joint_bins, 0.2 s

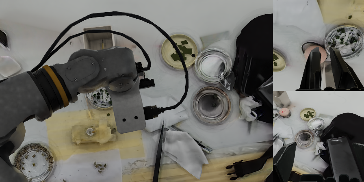R joints 22 -35 -68 -45 18 67 82, 167 -276 188, 75 33 -57, 39 -92 -3, 82. L joints -86 33 -85 9 13 -20 -73, 278 12 67, 7 -6 -100, -7 100 -6, 13. Camera 97 14 711, 26 -3 -96, -13 -99 0

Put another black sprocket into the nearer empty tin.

128 128 128 128 128 128 128 255 129 138 128 131 123 122 125 38
